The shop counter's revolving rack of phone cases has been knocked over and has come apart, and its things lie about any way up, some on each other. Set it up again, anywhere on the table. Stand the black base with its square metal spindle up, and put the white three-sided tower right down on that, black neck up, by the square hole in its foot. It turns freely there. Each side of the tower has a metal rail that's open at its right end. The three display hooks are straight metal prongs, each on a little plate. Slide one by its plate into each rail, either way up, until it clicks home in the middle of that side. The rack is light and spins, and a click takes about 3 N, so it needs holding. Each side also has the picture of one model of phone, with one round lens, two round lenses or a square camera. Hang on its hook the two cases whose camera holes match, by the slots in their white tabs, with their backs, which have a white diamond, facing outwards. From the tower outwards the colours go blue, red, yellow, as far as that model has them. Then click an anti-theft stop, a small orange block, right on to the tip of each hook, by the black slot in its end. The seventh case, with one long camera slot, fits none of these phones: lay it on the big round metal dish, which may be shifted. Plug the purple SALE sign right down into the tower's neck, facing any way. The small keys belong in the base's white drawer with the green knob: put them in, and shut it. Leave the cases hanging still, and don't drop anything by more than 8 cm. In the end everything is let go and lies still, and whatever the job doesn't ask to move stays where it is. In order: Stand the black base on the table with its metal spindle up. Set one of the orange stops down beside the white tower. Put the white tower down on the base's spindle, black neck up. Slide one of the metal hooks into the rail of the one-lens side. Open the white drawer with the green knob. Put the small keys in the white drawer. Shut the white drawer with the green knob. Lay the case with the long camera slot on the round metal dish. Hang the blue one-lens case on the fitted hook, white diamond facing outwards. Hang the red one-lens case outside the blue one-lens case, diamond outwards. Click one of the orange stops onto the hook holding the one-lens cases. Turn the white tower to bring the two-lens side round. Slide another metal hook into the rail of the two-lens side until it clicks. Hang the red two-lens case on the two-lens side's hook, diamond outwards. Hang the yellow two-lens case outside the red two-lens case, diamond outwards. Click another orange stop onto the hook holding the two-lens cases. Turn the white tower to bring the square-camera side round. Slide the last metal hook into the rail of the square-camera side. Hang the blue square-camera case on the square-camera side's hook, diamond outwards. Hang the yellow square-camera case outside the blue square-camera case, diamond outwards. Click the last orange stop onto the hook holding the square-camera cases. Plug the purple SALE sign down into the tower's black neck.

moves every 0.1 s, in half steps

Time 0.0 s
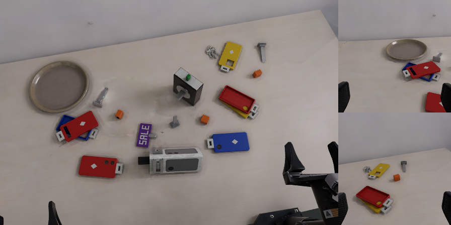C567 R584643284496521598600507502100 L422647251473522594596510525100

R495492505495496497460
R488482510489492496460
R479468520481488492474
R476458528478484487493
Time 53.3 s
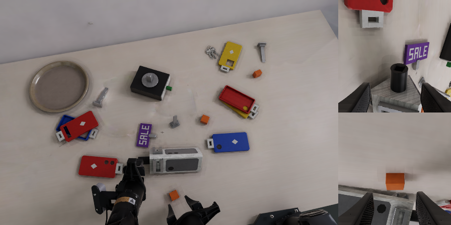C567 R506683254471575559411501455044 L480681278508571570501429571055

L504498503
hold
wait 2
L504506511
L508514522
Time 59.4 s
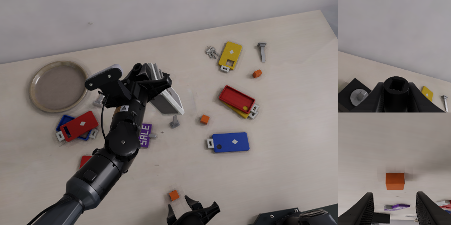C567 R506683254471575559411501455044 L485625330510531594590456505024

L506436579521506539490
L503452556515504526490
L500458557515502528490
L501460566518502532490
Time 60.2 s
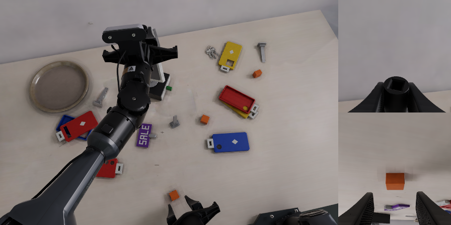C567 R506683254471575559411501455044 L486620351505520598600492497024

L495496536511498517490
L495506523510498512490
L496508520511498508490
L497500516509498504490
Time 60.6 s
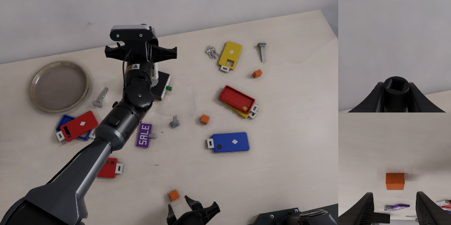C567 R506683254471575559411501455044 L486625356503519598600502496024

L496498507506498499490
L497494504507498497490
L496494501505498495490
L496496499505498495490
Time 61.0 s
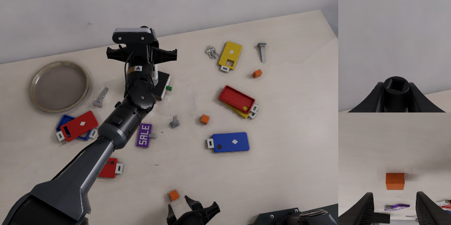C567 R506683254471575559411501455044 L486628357503518598600503496024

L496498499505498495490
L496498499505498497490
L498498500505498497490
L496492499505498497490
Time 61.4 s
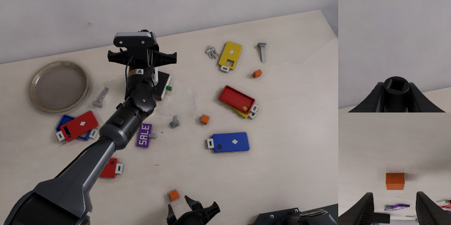C567 R506683254471575559411501455044 L486631357503518598600503496024

L496486497505498495490
L496482497505498495490
L496478499505498495490
L496478499505498497490
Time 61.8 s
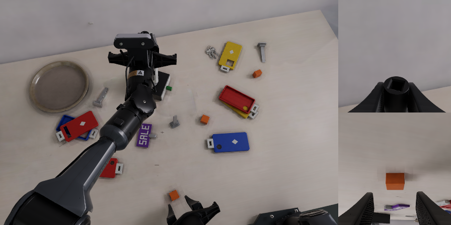C567 R506683254471575559411501455044 L486632356504518598600502496024

L498476500505498497490
L498478500505498497490
L498480500505498497490
L498482500
L500484498
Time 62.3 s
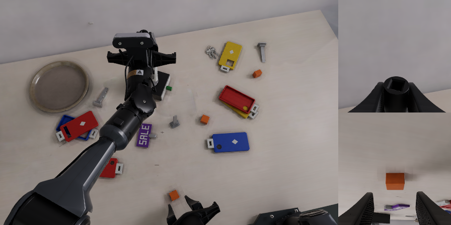C567 R506683254471575559411501455044 L485631357503517599600502497024

L502490498
L502494498
hold
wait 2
L500508500500502500490
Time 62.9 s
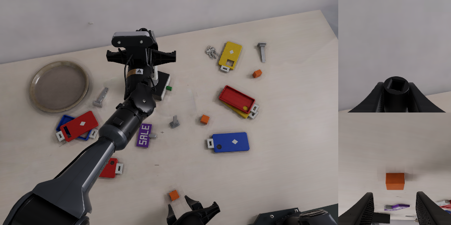C567 R506683254471575559411501455044 L485629357503516599600501497024

L498514502500504500490
L498520502500506500490
L495528503500506502490
L493528503
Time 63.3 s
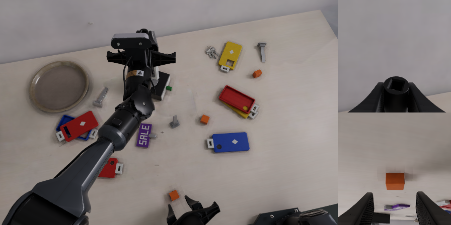C567 R506683254471575559411501455044 L486630357505514599600500495024

L493528503
L495530503
L495530503
L495534503
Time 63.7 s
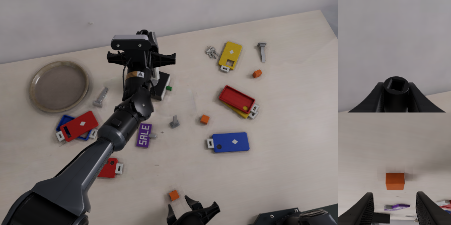C567 R506683254471575559411501455044 L486631357506514599600499494024

L493534503
L493538503
L493538503
L493534503
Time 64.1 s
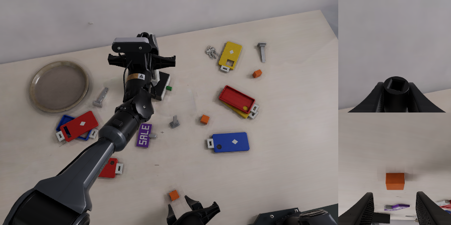C567 R506683254471575559411501455044 L486633357507514599600499494024

L493528503
L493522503
L493522503
L494520501
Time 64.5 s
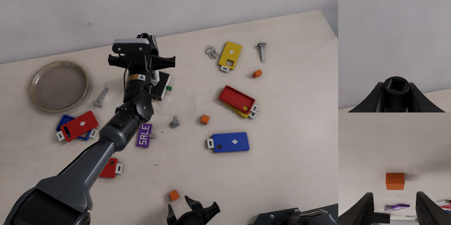C567 R506683254471575559411501455044 L486634357506514599600499494024

L496520501
L496518501
L498518502
L498516502
L498516502
L498514502
L498514502
L498514500
L498512500
L498512500
L498512500
L498510500
L498510500
L498510500
L498508500
L498508500
L498508500
L500508500
L500508500
L500508500
L500506500
L500506500
L500506500
L500506500
L500506500
L500506500
L500506500
L500504500
L500504500
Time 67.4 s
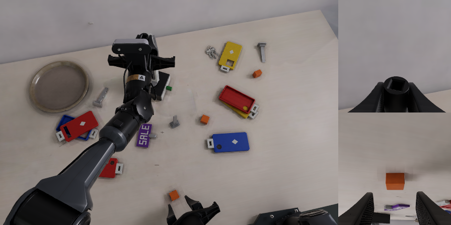C567 R506683254471575559411501455044 L486634357506513599600499494024

L500506500
L500506500
L500506500
L500504500
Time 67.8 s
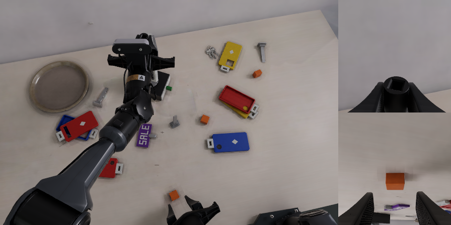C567 R506683254471575559411501455044 L485634357506513599600501494024

L500504500
L502506500
L502506500
L502504500
L502494500
L502484500
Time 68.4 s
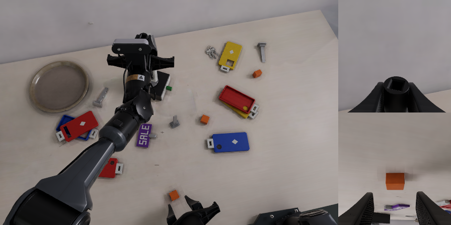C567 R506683254471575559411501455044 L485634357505513599600501495024

L502476498
L502468498
L506458499
L511452498
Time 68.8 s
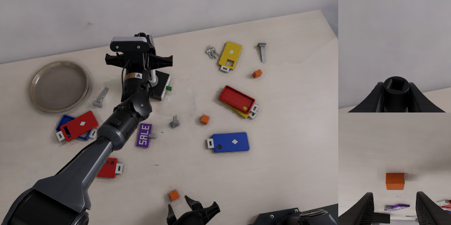C567 R506683254471575559411501455044 L484634357504517599600502495024

L511452496505504497490
L513454497505504495490
L513454495507504495490
L513454495507504495490
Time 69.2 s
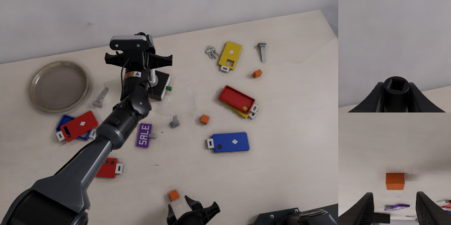C567 R506683254471575559411501455044 L484634357505518598600502495024

L513454495507504495490
L513454495507504495490
L511456496507502495490
L509458498508500493490
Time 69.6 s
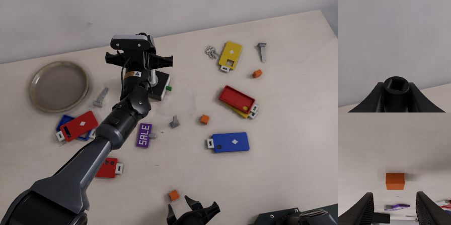C567 R506683254471575559411501455044 L484634357506519598600503494024

L507460497509500494490
L507462497509500494490
L506464499509500496490
L504468499507500495490
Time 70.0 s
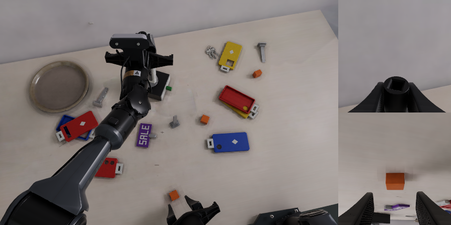C567 R506683254471575559411501455044 L485632357506518598600501493024

L500476500507498497490
L500486500
L500494500
hold
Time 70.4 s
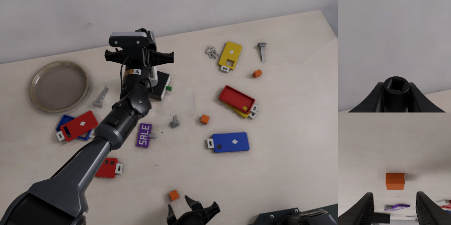C567 R506683254471575559411501455044 L485630357506516599600500494024

hold
hold
hold
hold
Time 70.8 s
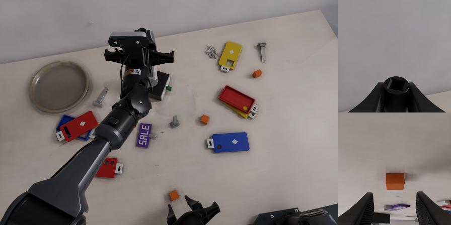C567 R506683254471575559411501455044 L485629357506515599600500494024

hold
L500502500500506500490
L500502500500510502490
L504506499498514502490
L498510500496516501490
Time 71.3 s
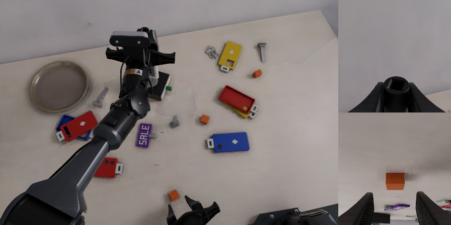C567 R506683254471575559411501455044 L486629357510514599599501490024

L494510499496516501490
L494510499496516501490
L494508499496514501490
L494508499496512499490
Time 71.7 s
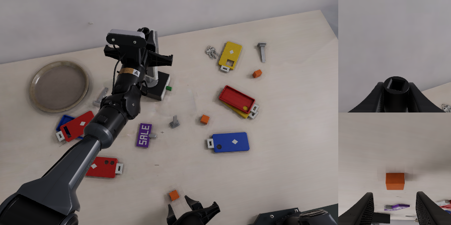C567 R506683254471575559411501455044 L487629357520515597598501480024

L494508499498512500490
L492508498498512500490
L492508498496510499490
L490508498496510501490
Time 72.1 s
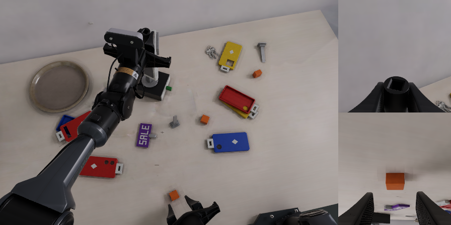C567 R506683254471575559411501455044 L488629357527515595596501472024

L490508498496510501490
L490506500498510500490
L490506500498508500490
L492506500498508500490
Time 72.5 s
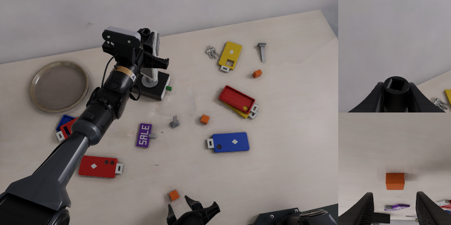C567 R506683254471575559411501455044 L488629357533515593594501467024

L492506500498508500490
L492506500498510500490
L489506502498506500490
L489504502
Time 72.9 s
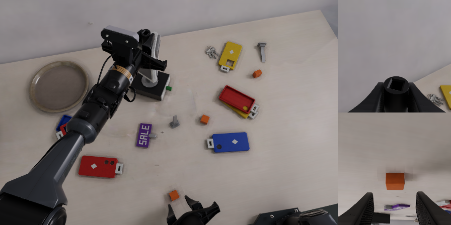C567 R506683254471575559411501455044 L488630356538517591592502461024

L489502502
L489500504
L489500504
L491502502
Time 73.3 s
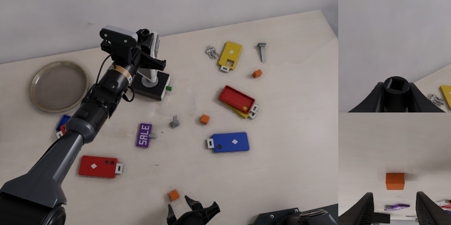C567 R506683254471575559411501455044 L487630356538516591592501461024

L494502501
hold
L498504500
hold
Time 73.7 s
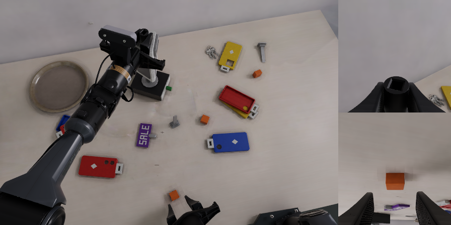C567 R506683254471575559411501455044 L487630357538516591592501462024

hold
hold
hold
hold
L500510500
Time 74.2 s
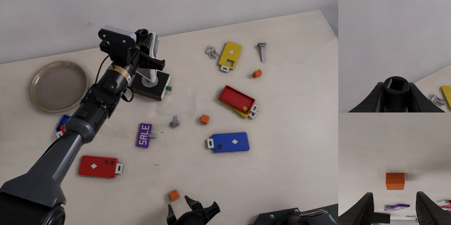C567 R506683254471575559411501455044 L487630356538516591592500462024

L498518498500504500490
L498516498
L500518500
L502516500
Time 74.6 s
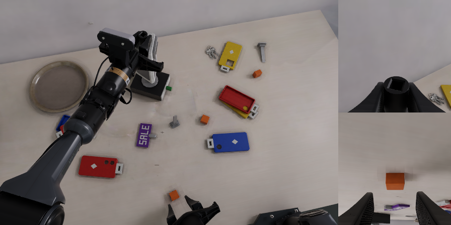C567 R506683254471575559411501455044 L486632356539516591592501461024

L504518501
L504518501
L502518500
L502518500
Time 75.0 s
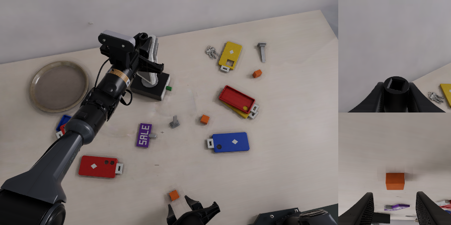C567 R506683254471575559411501455044 L486633356539516591592500461024

L502520500
L502522502
L504518503
L504512501
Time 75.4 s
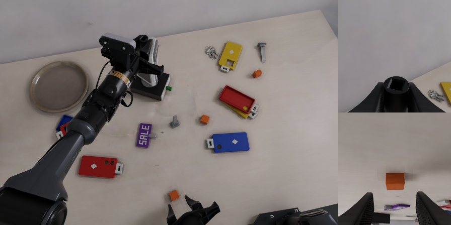C567 R506683254471575559411501455044 L486635356539516591592500461024

L502508500
L502506500
L504506501
L504506501
L504506501
L502504498
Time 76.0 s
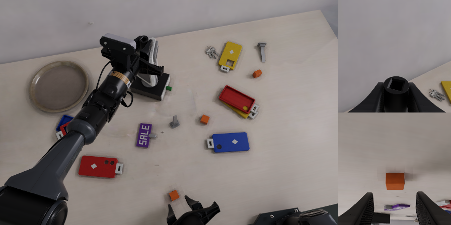C567 R506683254471575559411501455044 L486636356539516591592500461024

L502502498
hold
hold
L502508500
L502518500
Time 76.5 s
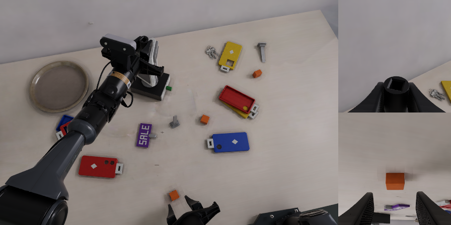C567 R506683254471575559411501455044 L486637356539516591592500460024

L502522500
L500518500
L500516500
L500516500
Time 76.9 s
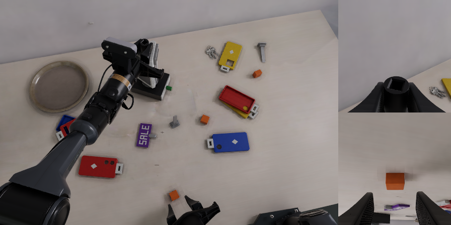C567 R506683254471575559411501455044 L486640356539516591592500460024

L500518500
L500520500498500500490
L500514500
L500508500
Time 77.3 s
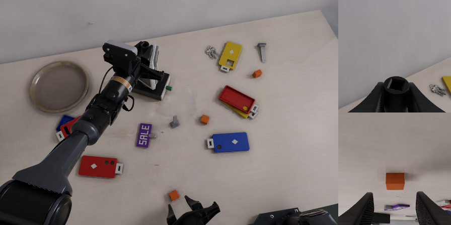C567 R506683254471575559411501455044 L486642356539516590592500460024

hold
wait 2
L502502498498498498490
L502502498498494498490
L502502498498490500490
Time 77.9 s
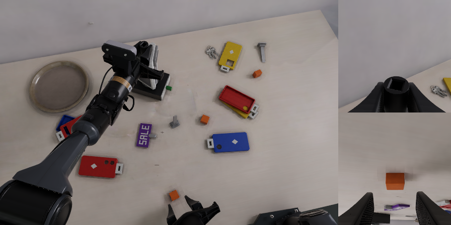C567 R506683254471575559411501455044 L486642357537516591593499462024

L500502498500486502490
L500502500500480502490
L500500500498478500490
L498500500498474500490
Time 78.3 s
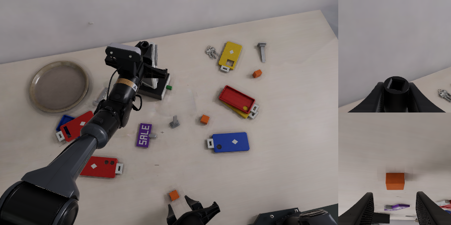C567 R506683254471575559411501455044 L486642357529515594596500471024

L498502500498472500490
L498502500498470500490
L498500500498470500490
L498500500498466500490
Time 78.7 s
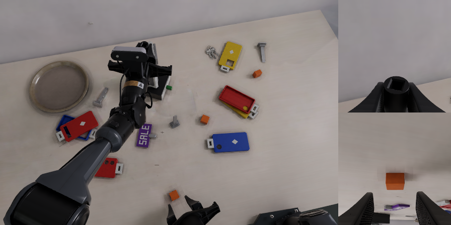C567 R506683254471575559411501455044 L485642356513515598599499487024

L498500502498464500490
L500500500498460500490
L500500500496458499490
L500500498498456500490
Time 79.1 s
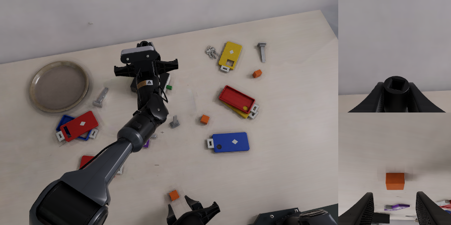C567 R506683254471575559411501455044 L484642357490516598599499510024

L500500498498456500490
L498498498498456500490
L500498498498456498490
L504498499498474500490
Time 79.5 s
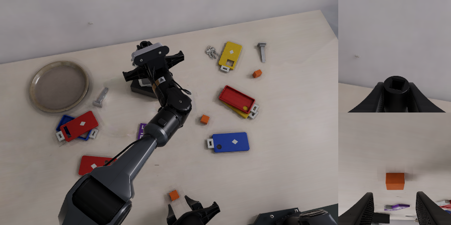C567 R506683254471575559411501455044 L483642356461516591592499540024

L506498499498490500490
L510498502
L511496504
L511496504502506502490
